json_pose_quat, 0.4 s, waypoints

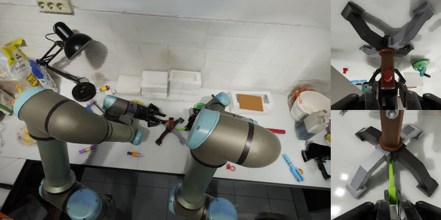R 467 -153 34, -7 48 -87, 99 10 -3, 12. L 454 -12 149, 8 -87 -49, 100 9 0, 38. Camera -96 -38 1053, 56 2 -83, 6 -100 2
{"right": {"position": [0.467, -0.153, 0.034], "rotation": [0.196, -0.650, -0.716, -0.160], "gripper": 0.012}, "left": {"position": [0.454, -0.012, 0.149], "rotation": [0.372, 0.583, 0.638, -0.339], "gripper": 0.038}}

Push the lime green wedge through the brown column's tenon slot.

{"right": {"position": [0.467, -0.148, 0.035], "rotation": [0.195, -0.650, -0.716, -0.161], "gripper": 0.000}, "left": {"rotation": [0.371, 0.583, 0.638, -0.340]}}
